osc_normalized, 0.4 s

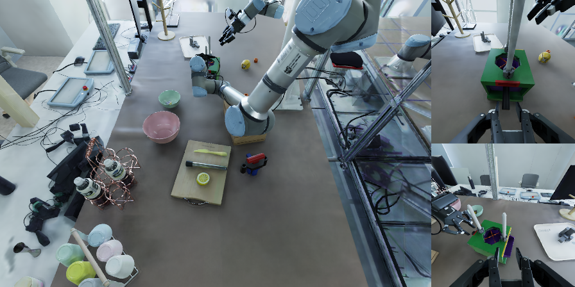R 382 -247 235, 69 14 -71, 20 -98 -1, 42. L 479 -37 111, -8 -63 -77, -100 8 3, 42. Camera 397 1114 1000, 1 -59 -81, -100 -2 1

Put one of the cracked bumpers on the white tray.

[0.033, 0.036, -0.046, -0.010, -0.003, -0.054, 0.04, -0.067, 0.625, -0.210, 0.186, 0.171, 0.430, 0.04]
